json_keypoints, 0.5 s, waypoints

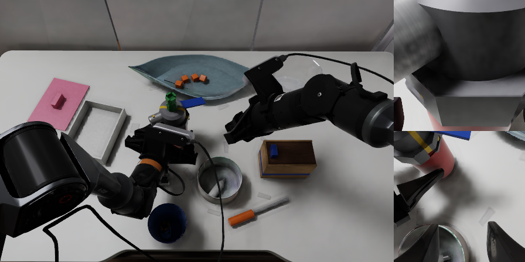R 314 -108 165, 29 47 -83, 63 -75 -20, 35. L 353 37 58, 88 -24 -41, -26 -96 -1, 87. Camera 0 -28 706, 48 0 -88, 1 -100 0
{"right": {"points": [278.4, -164.4, 265.2, 296.1, -87.2, 170.9, 330.9, -128.9, 159.7]}, "left": {"points": [247.5, 65.0, 107.5, 339.3, -14.9, 57.8, 367.4, 88.6, 59.1]}}

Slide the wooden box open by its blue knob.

{"right": {"points": [244.2, -190.8, 247.6, 281.0, -152.1, 136.6, 287.3, -207.3, 133.4]}, "left": {"points": [206.5, 73.9, 133.2, 298.1, -7.5, 85.2, 326.7, 97.0, 84.8]}}
